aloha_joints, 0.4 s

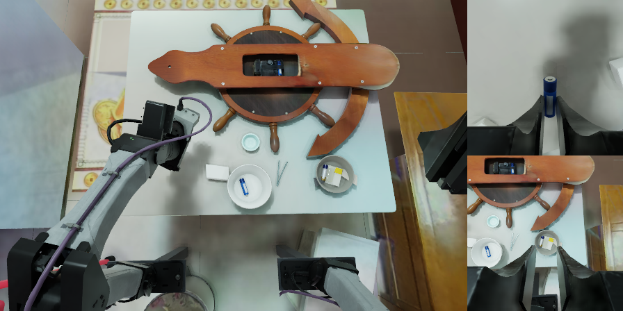R joints -14 78 130 -87 -8 -9, 247 -271 444, 82 -6 -57, -4 -100 5, 25. L joints -13 95 60 -36 6 13, 312 151 50, 28 -16 -95, -46 -89 2, 13. Camera 148 -1 768, 23 -1 -97, -1 -100 1
[-0.227, 1.665, 1.041, -0.629, 0.098, 0.234, 0.15, -0.238, 1.366, 2.265, -1.511, -0.131, -0.151, 0.28]

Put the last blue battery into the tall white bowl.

[-0.454, 1.604, 1.125, -0.763, -0.063, -0.203, 0.00, -0.238, 1.366, 2.265, -1.511, -0.131, -0.151, 0.27]
